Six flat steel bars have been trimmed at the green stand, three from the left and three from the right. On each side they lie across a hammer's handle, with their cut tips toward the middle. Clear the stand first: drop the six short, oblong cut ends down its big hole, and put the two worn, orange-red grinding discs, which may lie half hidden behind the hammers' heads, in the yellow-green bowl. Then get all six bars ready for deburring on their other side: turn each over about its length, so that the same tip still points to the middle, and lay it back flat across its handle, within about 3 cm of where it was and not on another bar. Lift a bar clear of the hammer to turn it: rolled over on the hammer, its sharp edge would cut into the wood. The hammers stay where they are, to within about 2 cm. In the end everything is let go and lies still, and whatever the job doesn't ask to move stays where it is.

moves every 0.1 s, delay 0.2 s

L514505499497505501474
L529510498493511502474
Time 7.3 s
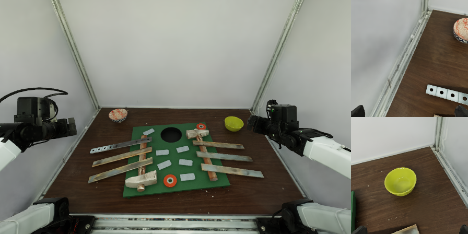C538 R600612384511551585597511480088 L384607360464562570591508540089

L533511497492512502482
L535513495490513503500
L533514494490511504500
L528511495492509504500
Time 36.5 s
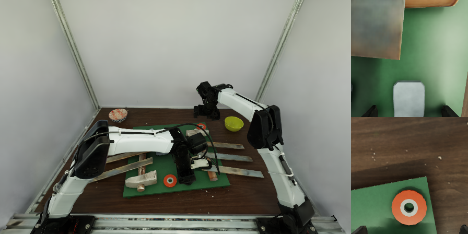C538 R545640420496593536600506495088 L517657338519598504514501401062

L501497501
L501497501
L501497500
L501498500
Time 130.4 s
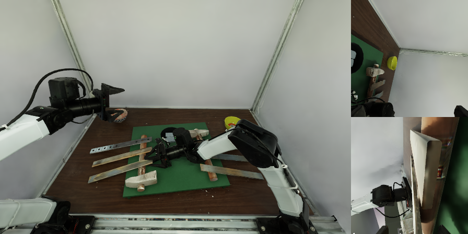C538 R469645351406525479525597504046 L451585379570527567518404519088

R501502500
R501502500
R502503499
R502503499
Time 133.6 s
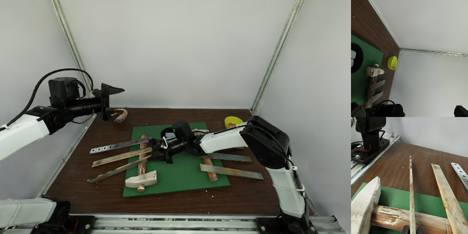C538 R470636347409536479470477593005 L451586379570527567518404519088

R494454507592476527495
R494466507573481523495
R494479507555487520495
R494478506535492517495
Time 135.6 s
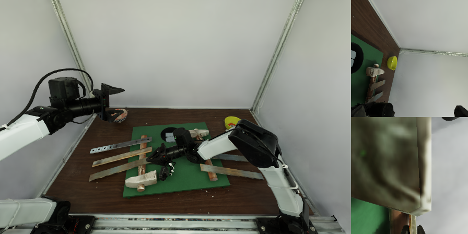C538 R470646347405529487472404495005 L451586379570527567518404519088

R501501500500499501540
R500501499500499501540
R500501499500499501534
R501503498
R501505498
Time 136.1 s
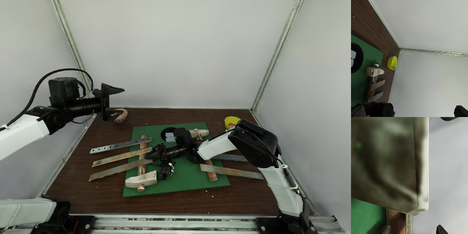C538 R469645348405527487474404494043 L451586379570527567518404519088

R501506498498500498500
R501506499498500498500
R501505499
R510496501
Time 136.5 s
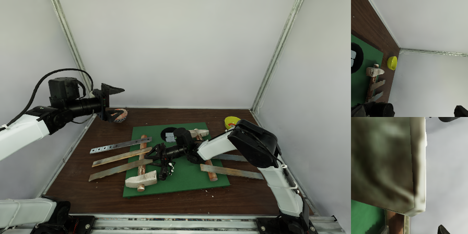C538 R469645347404526487474404494045 L451586379570527567518404519088

R517487502
R526481504
R530469508
R519467522503501503500
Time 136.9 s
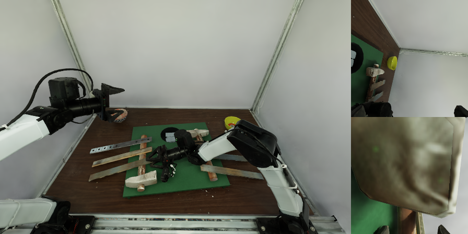C538 R473649346406530485470405498045 L451586379570527567518404519088

R506476532504502504500
R497484530504502504500
R491492533503502503500
R490501533502502502500
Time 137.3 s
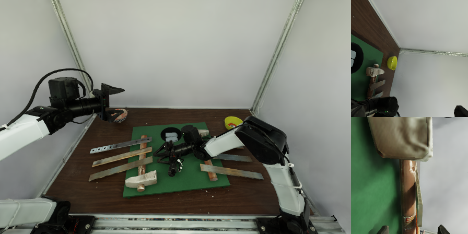C538 R478644354405528488472404498045 L451586379570527567518404519088

R490504533
R490501525
R489495514
R484491505
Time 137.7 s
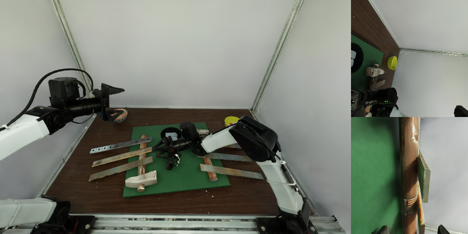C538 R476649362405528490472404498045 L451586379570527567518404519088

R482489503502500502500
R483490502
R483492500
R484492500
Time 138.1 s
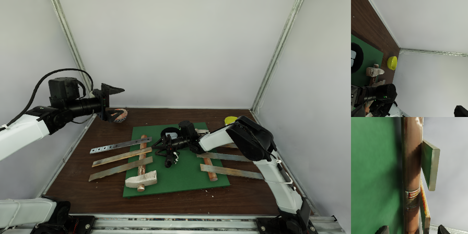C538 R474648364404527491473404498045 L451586379570527567518404519088

R483491502
R484490503
R484489503
R484490503
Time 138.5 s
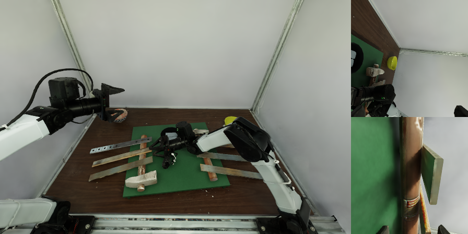C538 R471649363404527489473404497045 L451586379570527567518404519088

R487490503
R489491504
R492491504
R492491504
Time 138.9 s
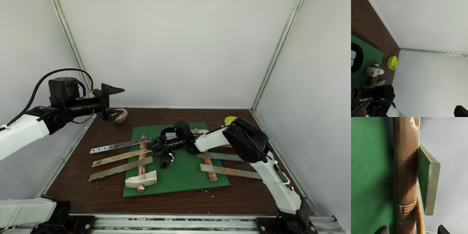C538 R469648362404527489473404497045 L451586379570527567518404519088

R492491504
R492490504
R493491504
R496495502
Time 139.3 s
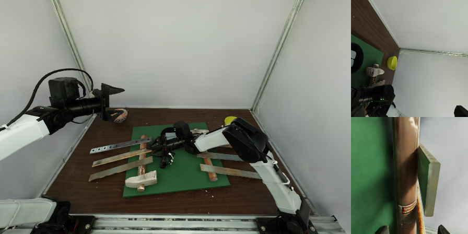C538 R469648363404527490473404497045 L451586379570527567518404519088

R499498501
hold
hold
hold
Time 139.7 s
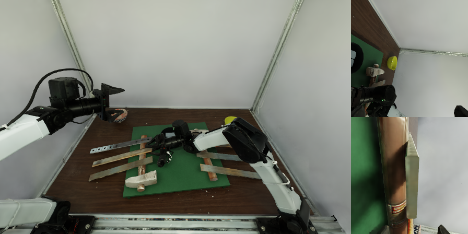C538 R467646364404527491473404497045 L451586379570527567518404519088

hold
R500499499500499501460
R500499500500499501460
R500499500500499501469
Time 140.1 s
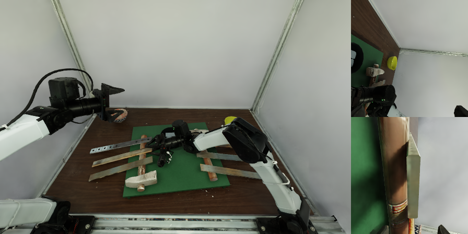C538 R467646364404527491473404497031 L451586379570527567518404519088

R500499500501499501495
R500499500501499501495
R500499500501500501495
R500483499
R500467499
R500454499
R500442499
R501436499493501500495
